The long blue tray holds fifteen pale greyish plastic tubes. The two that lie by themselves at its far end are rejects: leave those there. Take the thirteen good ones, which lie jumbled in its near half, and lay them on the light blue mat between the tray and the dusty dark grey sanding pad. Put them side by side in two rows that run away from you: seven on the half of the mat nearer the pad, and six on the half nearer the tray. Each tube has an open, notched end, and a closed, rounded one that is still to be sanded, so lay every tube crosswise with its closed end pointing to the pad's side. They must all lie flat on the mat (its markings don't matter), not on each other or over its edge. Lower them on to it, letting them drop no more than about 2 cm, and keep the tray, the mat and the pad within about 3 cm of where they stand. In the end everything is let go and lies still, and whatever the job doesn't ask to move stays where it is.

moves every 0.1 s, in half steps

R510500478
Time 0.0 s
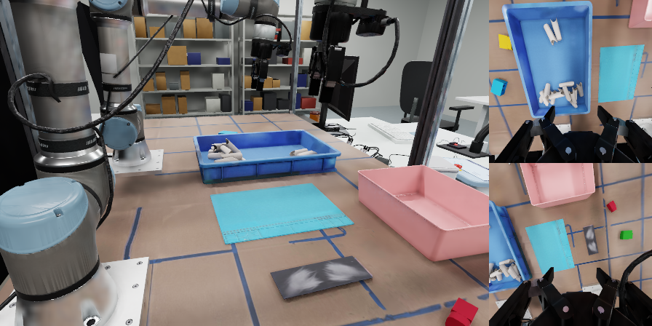C522 R539529400493600500501500400087 L512539515488599493518495402087

R533500419
R561500339
R576500257
R562500287
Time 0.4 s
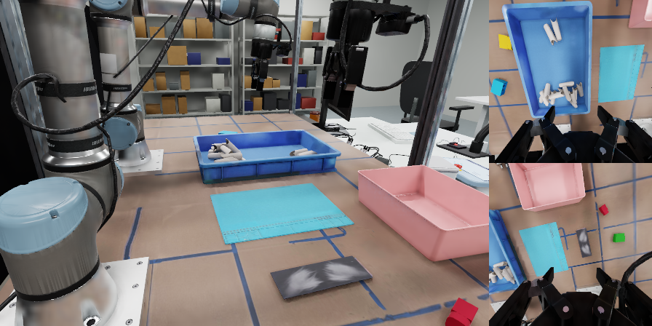C522 R546529384493600500501500400087 L512539515488599493518495402087

R552500255
R536500257
R524500286
R513500342
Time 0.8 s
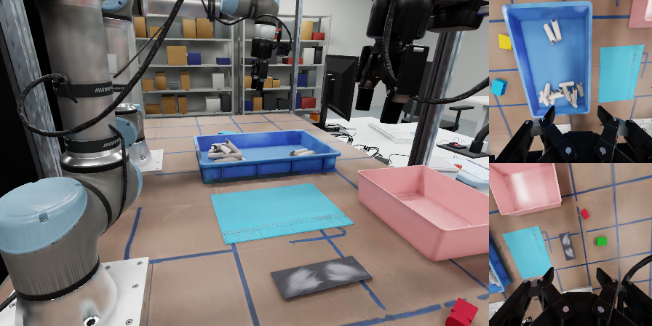C522 R551529357493600500501500400087 L512539515488599493518495402087

R504498402
R501498446
R498498474
R498500488
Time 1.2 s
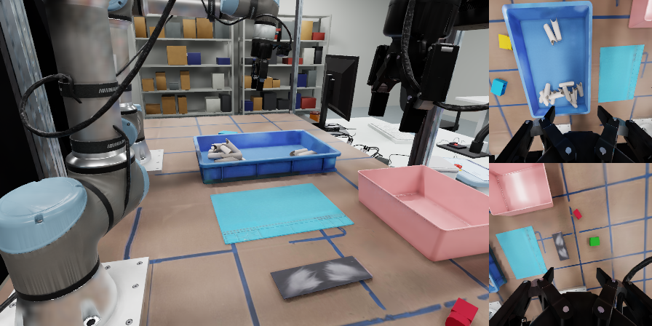C522 R552529348493600500501500400087 L512539515488599493518495402087

R498500494
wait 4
L502530522502502502500
L497604576504504510500
L479700644506510520500
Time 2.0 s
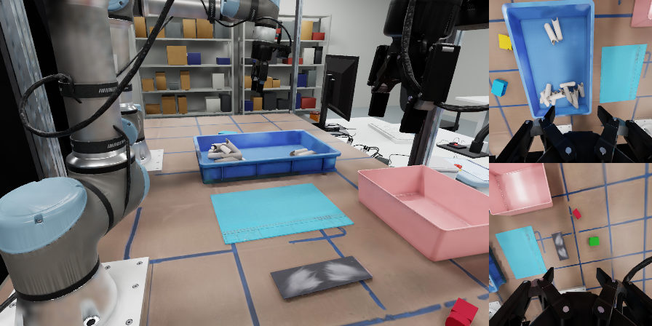C522 R551529347493600500501500400087 L512543518487599494517496402087

L478686634504508518500
L447740667504512524500
L452682623502508520500
L426700631502510522500
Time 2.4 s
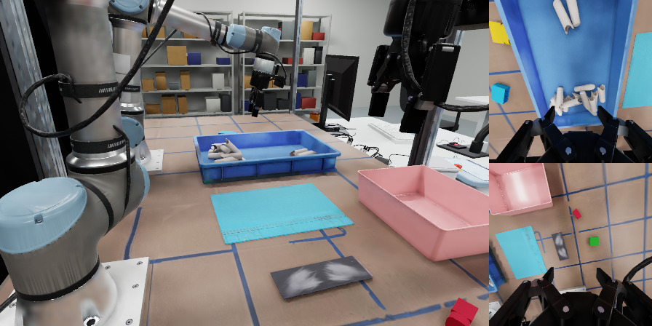C522 R551529347493600500501500400087 L508568536478598496513499401087

L424674611500508520500
L439630581500506516500
L457586553500504510500
L474548528500502506500
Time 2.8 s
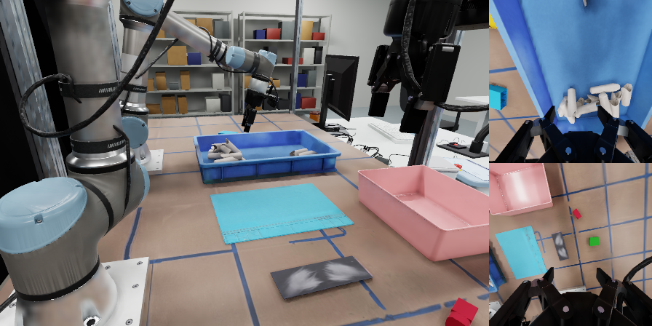C522 R551529347493600500501500400087 L501585547472596497511500401087

L486524514
L494512506
L496506504
L498504502
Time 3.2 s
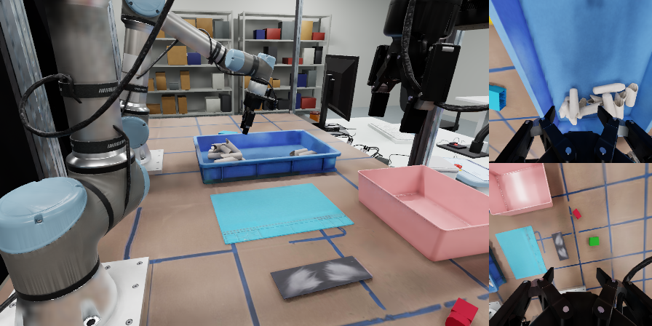C522 R551529347493600500501500400087 L499587548471596497511500401087

hold
hold
L502508502500496500465
L504514504500492500465
L500524502500492500465
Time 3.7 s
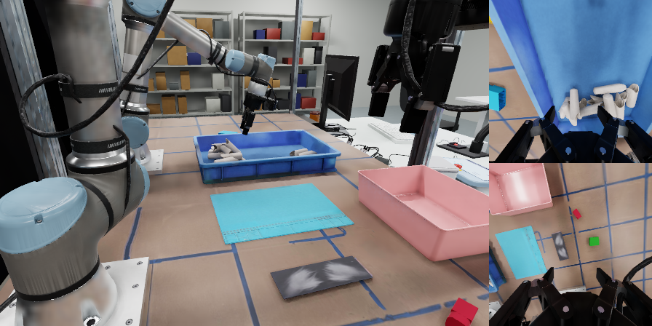C522 R551529347493600500501500400087 L499588548471596497512500401081

L496534502500494500490
L492540500500496500477
L488544498500498500491
L486546498
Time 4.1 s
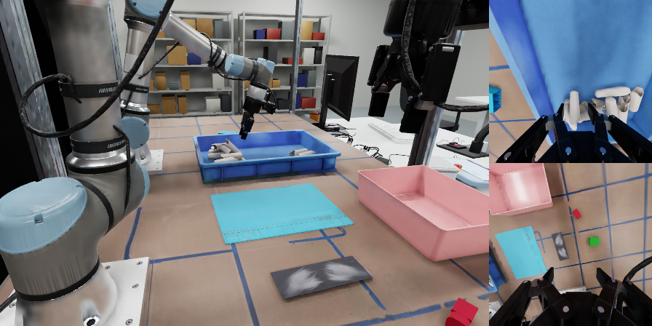C522 R551529347493600500501500400087 L499592548471596496514500401052

L486548498
L486548498
L488542498
L488542498
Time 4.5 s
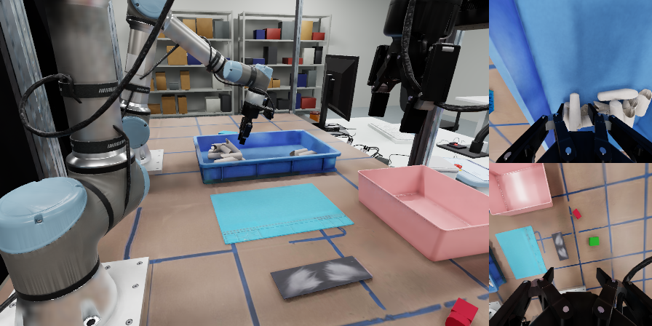C522 R551529347493600500501500400087 L497598548471596496514500401052

L486542498
L486544498
L486546498
L486546498
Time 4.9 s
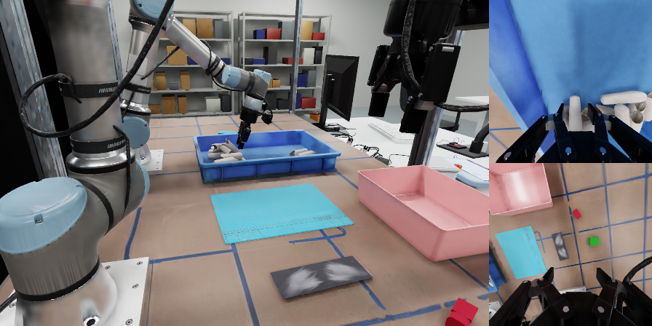C522 R551529347493600500501500400087 L495603548471596496514500401052

L486546498
L486548498
L486540500
L490530500500500500460
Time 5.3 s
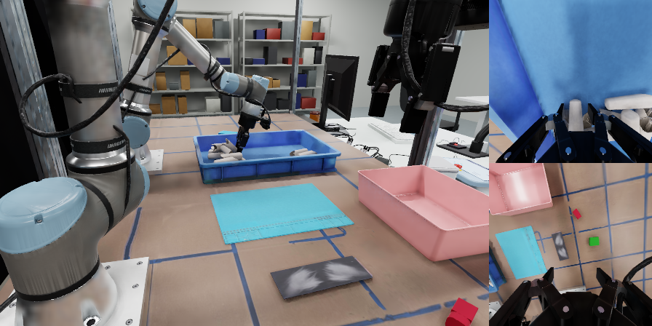C522 R551529347493600500501500400087 L494609547471596496514500401052

L494518500500500500460
L496510500500500500460
L498506500
L500502500500500500460
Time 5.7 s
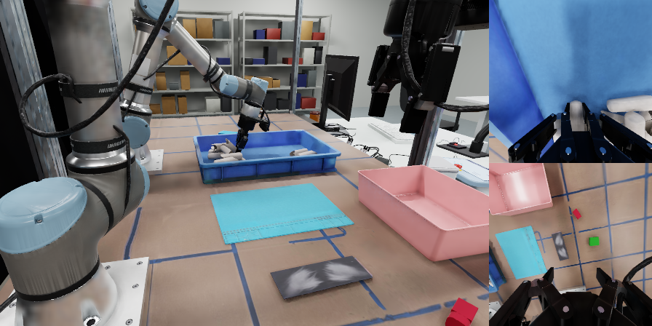C522 R551529347493600500501500400087 L493610547471596496514500401027

L500502500500500500473
L500502500500500500474
L500502500500500500474
L500502500500500500474
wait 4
L510468502
L520434502
L528404505
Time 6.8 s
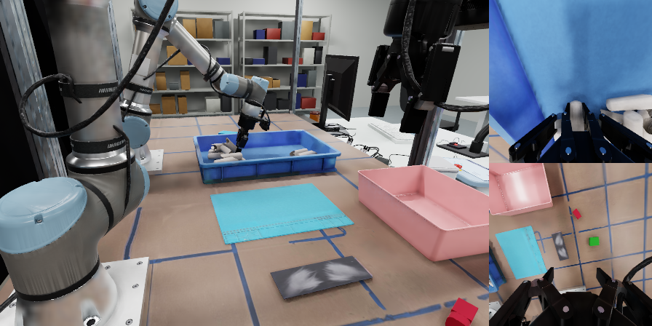C522 R551529347493600500501500400087 L494608548470595496514500401026

L536384505
L538376505
L540374503
L544368477
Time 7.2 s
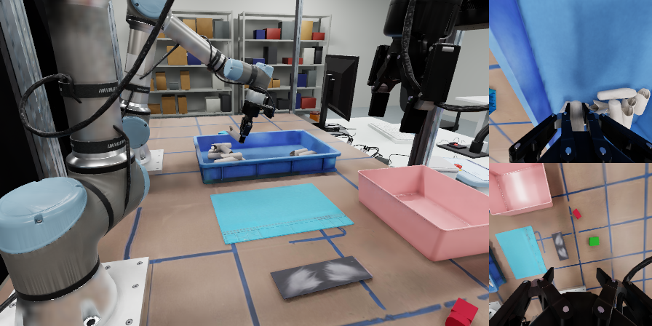C522 R551529347493600500501500400087 L498594548470595496514500401026

L549362449
L539390449
L529422459
L516452472
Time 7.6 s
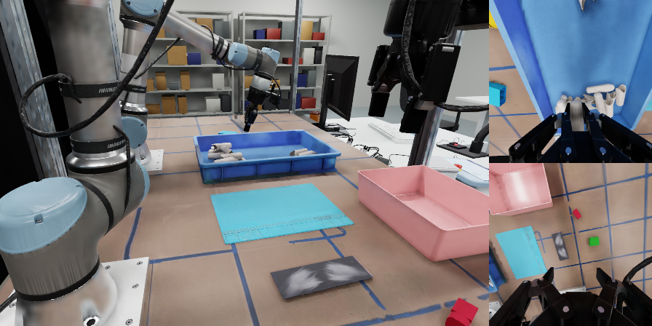C522 R551529347493600500501500400087 L503581543470595496514500401026

L508474484
L506486492
L504492496
L502494498
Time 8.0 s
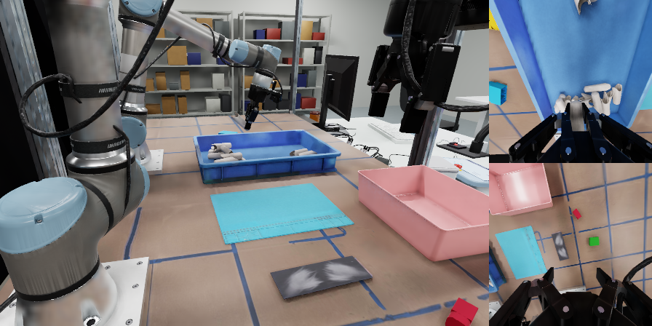C522 R551529347493600500501500400087 L504579542470595496514500401026

L502494498
L502494498
L502494498
L502494498
L502496498
L502496498
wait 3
L514502490498506498490
L555510463492518490490
L613524420486540480490
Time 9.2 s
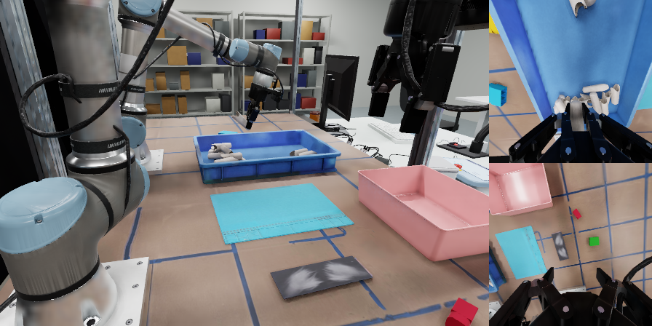C522 R551529347493600500501500400087 L506579540472596496511499401026

L681540359477566468490
L658536373481558472490
L697548313475578464490
L647538353481560472490
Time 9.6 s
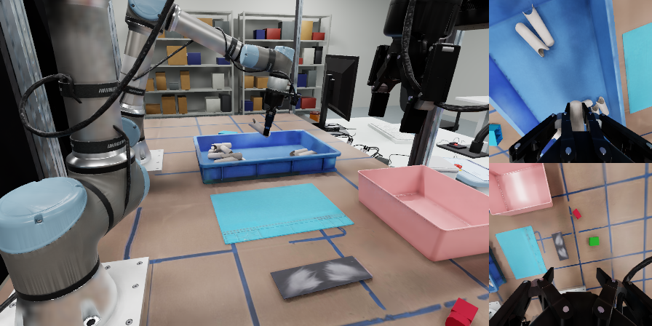C522 R551529347493600500501500400087 L526583524483598493485491402026

L680550285475580464490
L635540326481562472490
L662552251475584462490
L622542300481566470490
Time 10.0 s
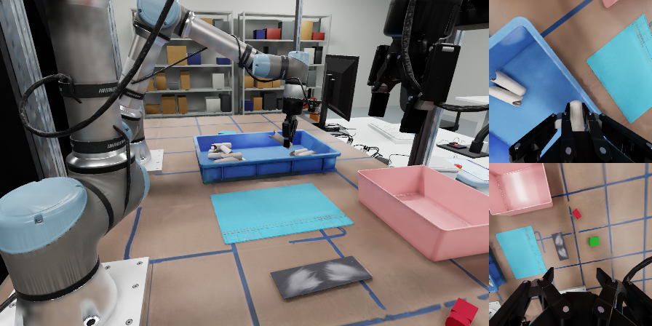C522 R551529347493600500501500400087 L543587504493599488459486410026

L637552224475586462490
L600542284481566470490
L601550216475584462490
L570540279481564472490
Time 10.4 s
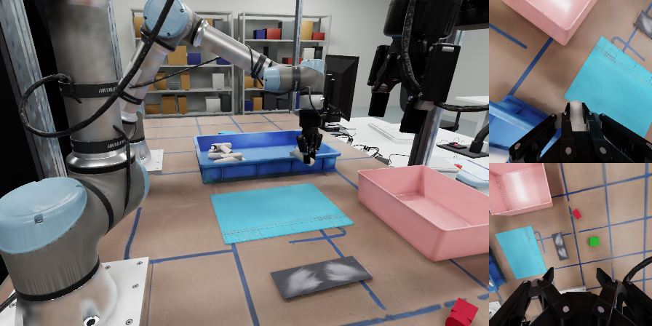C522 R551529347493600500501500400087 L559593472503598478428487431026

L565546227477578464490
L544536291482560474490
L534540259481566470490
L520540262481566470490
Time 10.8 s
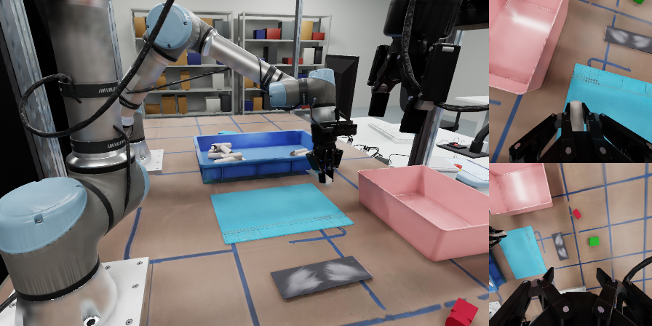C522 R551529347493600500501500400087 L565596447508595470413492452026

L512536292482556474490
L505528348486542480490
L500520406492526488490
L499514450496514494490
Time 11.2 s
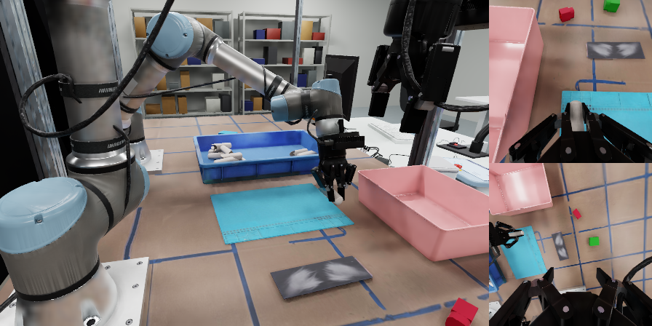C522 R551529347493600500501500400087 L567600423510592461404499473026

L498510476498506498490
L500508490
L500506496
L500506498
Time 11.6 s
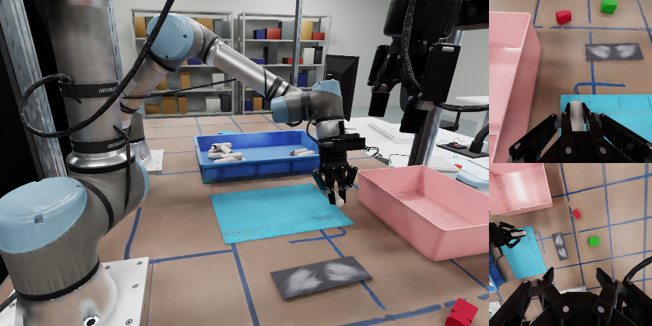C522 R551529347493600500501500400087 L567600421510591460403500475026

L500506500
L500506500
L500506500
L500506500
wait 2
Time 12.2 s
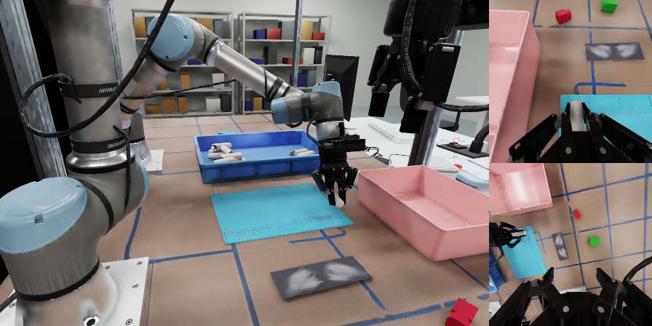C522 R551529347493600500501500400087 L567601420510591460403500475026

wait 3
L498504504
L498508508
L498520508
L498532508
L498540508
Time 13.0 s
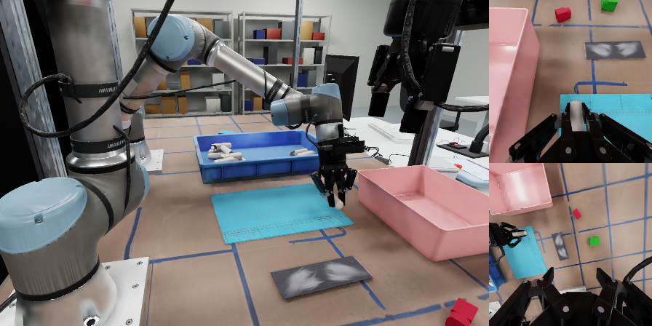C522 R551529347493600500501500400087 L567603421510591460403500475026

L498548506
L500550504
L500546504
L500534504500500500514
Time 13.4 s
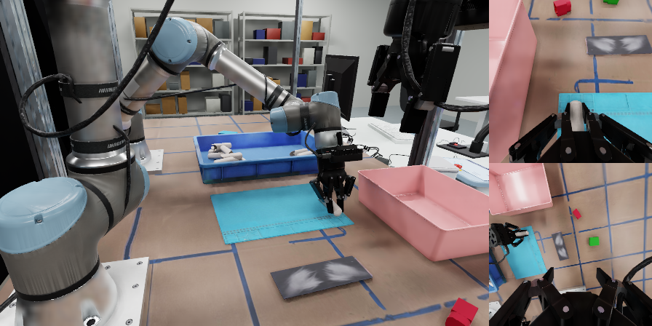C522 R551529347493600500501500400087 L566608421510591460403500475026

L500522504500500500506
L500512504500500500506
L500508502500500500506
L500504502
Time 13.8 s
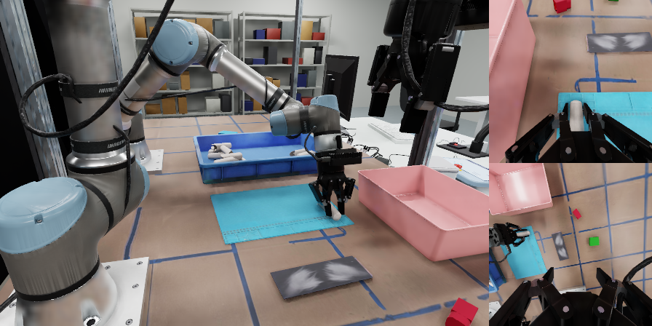C522 R551529347493600500501500400087 L566610421510591460403500475034

L500504502
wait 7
L498460500
L498422500
L484388520500482500500
